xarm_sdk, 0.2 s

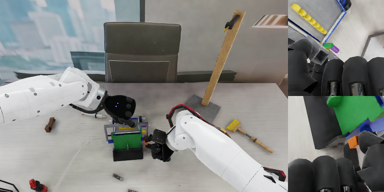R 452 -39 37, 64 71 -31, 45 -2 89, 11, tips -11 -137 188, -4 -152 186, -19 -117 104, -8 -115 99, 5 -116 88. L 480 45 133, -1 0 -100, 10 -99 0, 16, tips -13 143 197, -10 162 190, -13 122 113, 1 121 103, 13 122 90. Camera 90 -16 695, 69 -1 -73, -2 -100 0
right.set_servo_cartesian([451.7, -38.7, 37.1, 108.9, -19.5, 131.5])
right.set_gripper_position(96)
right.move_thumb(-10.9, -137.2, 188.0)
right.move_index(-4.2, -152.2, 185.8)
right.move_middle(-19.1, -117.4, 104.4)
right.move_ring(-8.4, -115.4, 98.6)
right.move_little(4.8, -116.2, 87.9)
left.set_servo_cartesian([480.1, 45.3, 133.3, 180.0, 0.7, 5.7])
left.set_gripper_position(152)
left.move_thumb(-12.8, 142.7, 196.9)
left.move_index(-10.3, 162.4, 189.6)
left.move_middle(-13.0, 121.9, 113.4)
left.move_ring(1.2, 121.1, 102.7)
left.move_little(13.2, 122.0, 90.4)

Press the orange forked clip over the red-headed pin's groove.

right.set_servo_cartesian([448.5, -38.7, 38.0, 108.7, -19.5, 131.4])
right.set_gripper_position(0)
right.move_thumb(-11.4, -137.1, 188.2)
right.move_index(-4.2, -152.3, 185.9)
right.move_ring(-8.5, -115.4, 98.5)
left.set_servo_cartesian([479.8, 47.3, 131.5, 180.2, 0.8, 5.8])
left.set_gripper_position(0)
left.move_index(-10.6, 162.8, 189.9)
